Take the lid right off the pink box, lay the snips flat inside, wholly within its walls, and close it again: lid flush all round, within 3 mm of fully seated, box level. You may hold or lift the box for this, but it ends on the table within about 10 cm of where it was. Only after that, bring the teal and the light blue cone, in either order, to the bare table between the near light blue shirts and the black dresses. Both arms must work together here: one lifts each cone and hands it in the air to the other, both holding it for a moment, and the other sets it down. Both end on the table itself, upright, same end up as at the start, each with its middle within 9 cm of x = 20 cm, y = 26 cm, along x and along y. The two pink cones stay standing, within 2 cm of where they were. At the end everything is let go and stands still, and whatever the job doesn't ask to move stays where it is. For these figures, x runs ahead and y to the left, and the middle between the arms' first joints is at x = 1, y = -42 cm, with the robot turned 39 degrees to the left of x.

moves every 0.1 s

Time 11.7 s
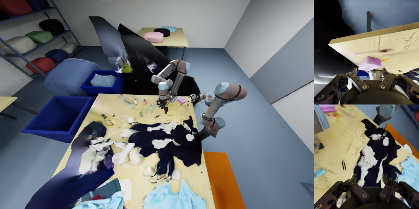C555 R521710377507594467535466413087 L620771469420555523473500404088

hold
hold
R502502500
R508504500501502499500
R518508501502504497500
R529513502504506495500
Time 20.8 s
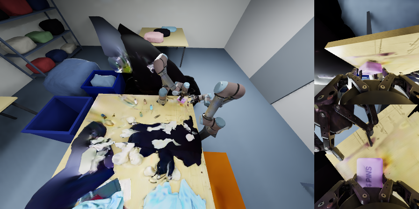C555 R599780475500600500435500424080 L619775469420555523473500404088

R501493499499492500490 L498505500
R501495499499489500490 L498506500
R501497499499486500490 L497507500
R501498500500485500490 L497507500
R501498500500485500490 L497506500500500501500
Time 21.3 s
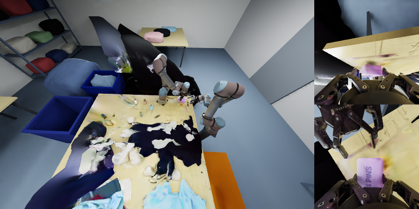C555 R599779474500600500444500417080 L619777470420556523473500404088

R501499500500486500490 L498506499
R501499500500487500490 L498505499
R501499500500488500490 L498505499
R501499500500489500490 L498505500
R501499500500489500490 L498504500
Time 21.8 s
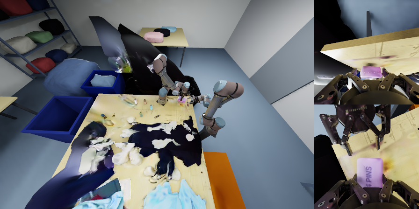C555 R599778474500600500455500411080 L618779469420555523473500404088

R501499500500491500490 L498503500
R501500500500492499490 L498503500
R501501500500492499490 L498503500
R501502500500493499490 L498504500
R501503500500492500490 L498504500
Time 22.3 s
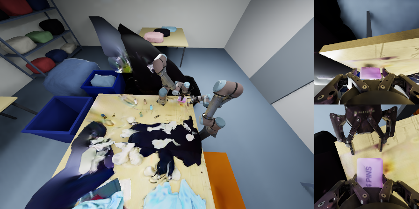C555 R599779474500600500463500407080 L618780469420555523473500404088

R500504500500492500490 L498504500
R500504500500492500490 L498504500
R500504500500492500490 L498504500
R500504500500494500490 L498503500
R500503500500496500490 L499502500
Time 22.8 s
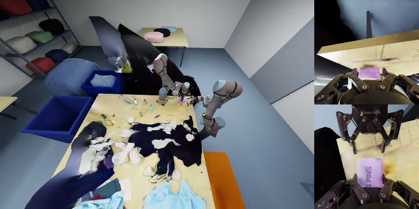C555 R599780474500600500471500404080 L617781470420555523473500404088

hold
hold
hold
hold
hold
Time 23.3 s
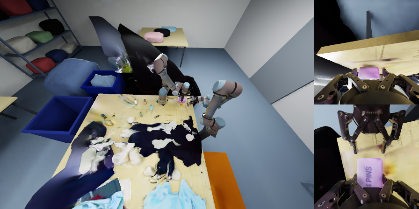C555 R599780474500600500472500404080 L617781470420555523473500404088

L497501500
L495503501
L493504502
L492505503
L492505503
L493505503
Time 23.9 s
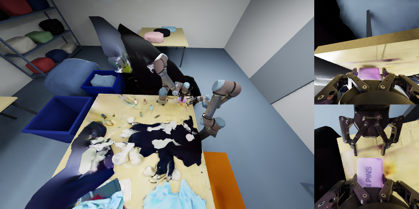C555 R599780474500600500472500404080 L615782470419555523473500404088

L493505503
L494504503
L496503502
L496502502
L496502502
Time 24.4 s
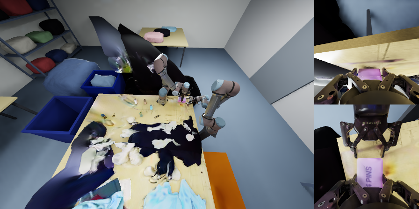C555 R599780474500600500472500404080 L614783471419555523473500404088

L496501502
L496501501
L496501501
L496501501
L496501501
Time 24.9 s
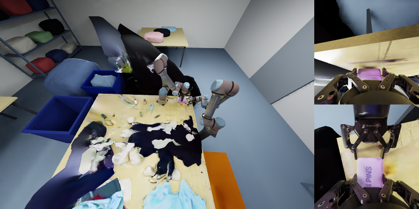C555 R599780474500600500472500404080 L612784471419555523473500404088

L496501502
L497501502
L497501502
L497501501
L497501501
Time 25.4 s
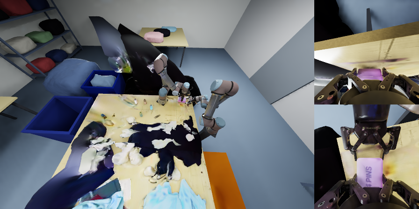C555 R599780474500600500472500404080 L611784471419555523473500404088

L497501501
L497501501
L498501501
hold
hold
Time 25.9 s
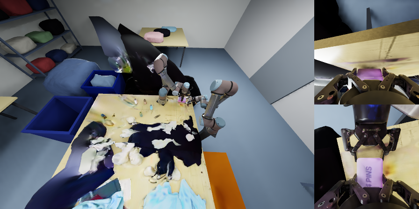C555 R599780474500600500472500404080 L610784472419555523473500404088

hold
L500500500500501500475
L501500500500501500475
L501500500500501501475
hold
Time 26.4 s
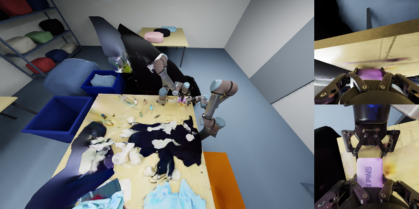C555 R599780474500600500472500404080 L610784472420555523472500404078

L500500500500500501485
L500500500500500500485
L500500500500500500485
R500498500
R500497500
R500496500
R500495500
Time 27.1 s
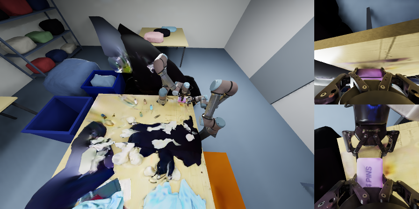C555 R599780474500600500472500404080 L610784472419554523472500404078

R500490500
R500485500
R500481500
R500478500
R500476500
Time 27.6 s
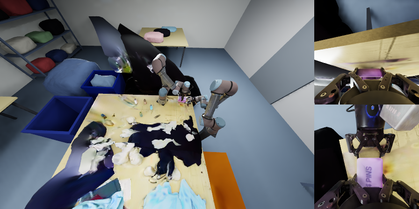C555 R600775474500600500472500404080 L611784472419554523472500404078

R500478500
R500484500
R499490500
R499494500
R499497500
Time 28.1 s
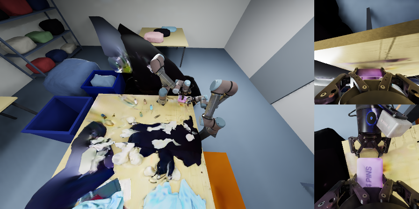C555 R599771474500600500472500404080 L611784472419554523472500404078

hold
hold
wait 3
R500500506500499500490
R499499521500496500490
R495497544500491500490
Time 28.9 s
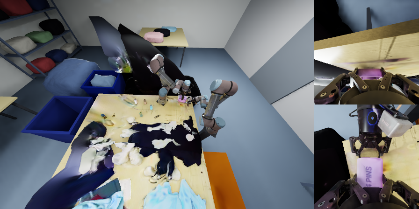C555 R599770476500600500473500404080 L610784472419554523472500404078

R488495569500487500490
R478493589500483500490
R466492602500480500490
R455491605500479500490
R448491599500479500490
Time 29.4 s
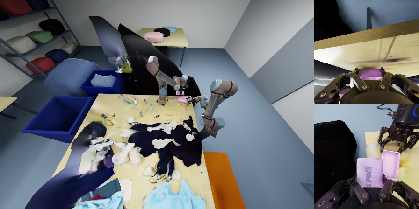C555 R593768501500600500490500400080 L610784472419554523472500404078

R448492585500481500490
R456494564500485500490
R469496541500490500490
R481498524500494500490
R489499512
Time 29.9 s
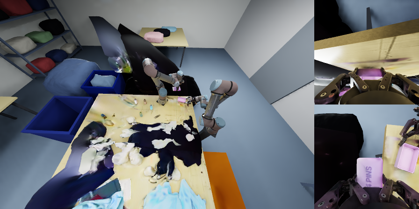C555 R581767519500600500504500400080 L610784472419554523472500404078

R495500506
R497500503
R499500502
hold
hold
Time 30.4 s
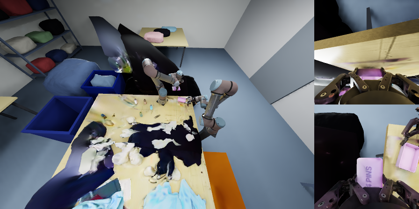C555 R580766521500600500505500400080 L610784472419554523472500404078

L500501500499500496490
L501502500498500492490
L500501500498500493490
L500501500498500494490
L500500500499500496514
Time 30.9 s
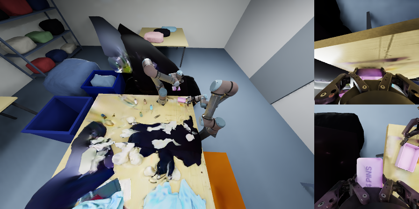C555 R580766521500600500505500400080 L611785472422559522472500404078

L500500500499500498510
L500499500500500499510
L500499500500500500510
L501493500500500499507
L503488499
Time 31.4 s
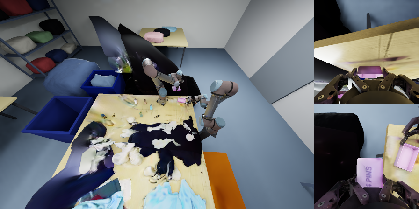C555 R581766521500600500505500400080 L611784472423560522472500404088

L504483499
L505480498499500498500
L506479498
L507478498499500498500
L507477498499500498500
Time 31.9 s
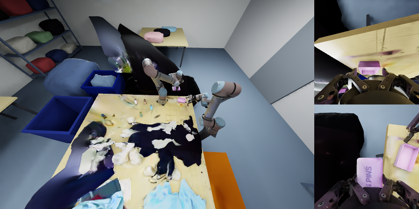C555 R581766521500600500505500400080 L612778471424562522472499404088

L507477498500500497500
L507476498
L507477498
L505483499
L504489500
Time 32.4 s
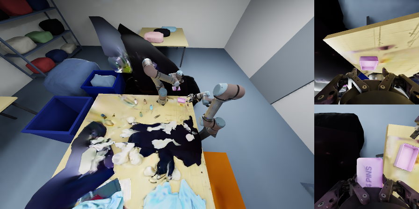C555 R581766521500600500505500400080 L614772470426564521472500404088

L502494500
L502497500
hold
hold
hold
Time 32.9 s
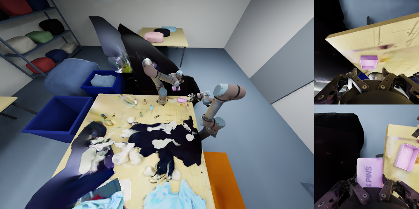C555 R581766521500600500505500400080 L614771470426564522472500404088

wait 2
L496501499499499499500
L486505498497496496500
L471510494495492492500
L453515490493487487500
L434520484491482482500
L416523476491478477500
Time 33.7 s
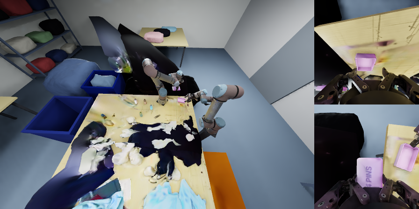C555 R581766521500600500505500400080 L605773469431571511481497402088

L401523467492474473500
L389521457494472469500
L380516447498471467500
L406511455500478474500
L404506447503478475500
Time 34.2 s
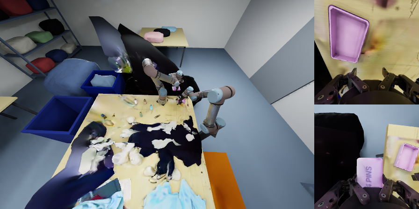C555 R581766521500600500505500400080 L574779457455589491507493400088

L404502440506478475500
L400498430509477475500
L401495424511477476500
L409492424512479479500
L424491431511482483500
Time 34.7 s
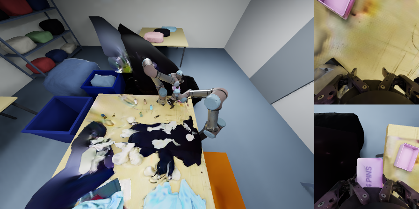C555 R581766521500600500505500400080 L545778438480598491528497404088

L444492446509487488500
L464495463506491492500
L479497478504495496500
L489499488502497498500
L494501494
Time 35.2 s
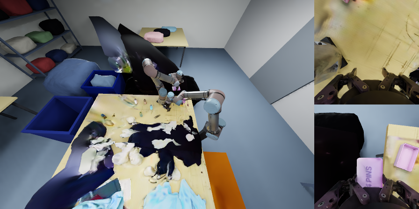C555 R581766521500600500505500400080 L534776427489599496537500407088

L497501497
L498502498
L499501499
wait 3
L493500497500500499500
L472498486501497497500
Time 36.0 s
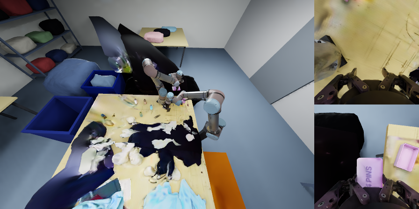C555 R581766521500600500505500400080 L533777426489599496538500407088

L446497470502494495500
L421496451503491493500
L406495434503489492500
L406496426504489492500
L423496433503490493500
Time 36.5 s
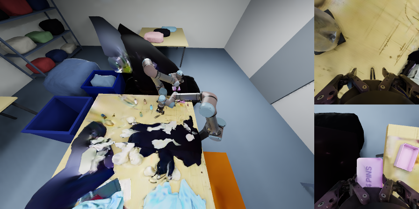C555 R581766521500600500505500400080 L511776412497600498546500411088

L447498450503493495500
L469499468502496497500
L484499483
L493500492
L497500497
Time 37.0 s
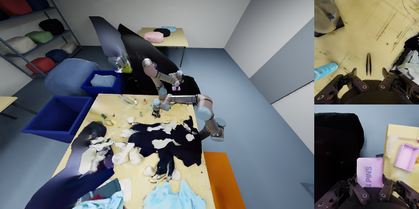C555 R581766521500600500505500400080 L501775402500600500550500413088

hold
hold
hold
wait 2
L502505501500500500460
L503511503500500500460
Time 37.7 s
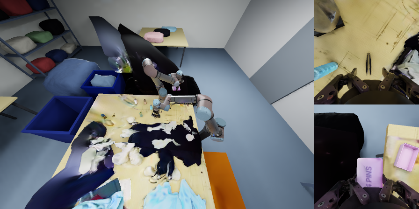C555 R581766521500600500505500400080 L500775402500600500550500413088

L504517503500499500460
L505518504
L504519503500499500470
L503520503500500500485
L502519502
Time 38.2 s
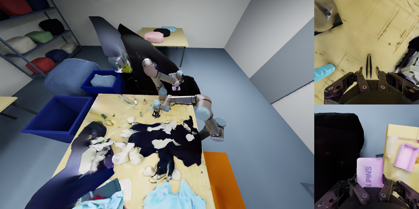C555 R581766521500600500505500400080 L501780403500600500550500414046

L501518501
L501515501
L501512501
L501510501
L501508501
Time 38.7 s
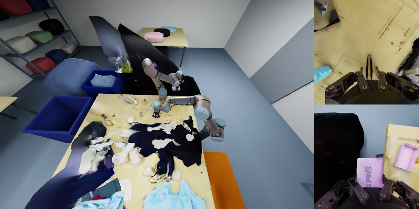C555 R581766521500600500505500400080 L502785403500600500550500414044

L501506500
L501504500
L501503500500500500460
L500502500500500500460
L500501500500500500460
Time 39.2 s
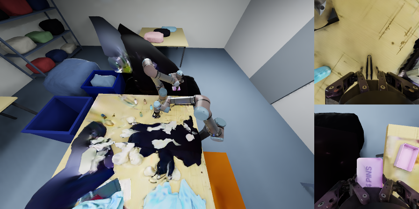C555 R581766521500600500505500400080 L502786403500600500550500414038

hold
L500500500500500500469
L500500500500500500481
L500494500500500500481
L500488500500500500481
L500482500
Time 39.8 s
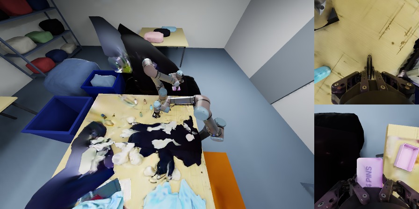C555 R581766521500600500505500400080 L502786403500600500550500414019

L500479500
L499474501
L499473501
L499472501
L499474501
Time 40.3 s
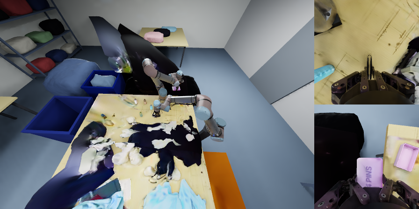C555 R581766521500600500505500400080 L502780403501600500550500414019

L499480501
L499485501
L499490501
L499492501
L499494501
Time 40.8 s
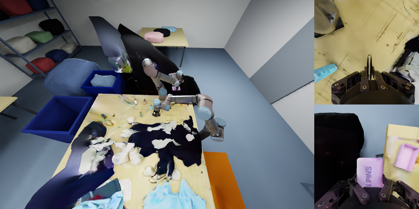C555 R581766521500600500505500400080 L502776403500600500550500414019

L499496501
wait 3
L500502500
L500502499
L500502499
L500502499
L500502499
L501502499
L501502499
L508501510499502500490
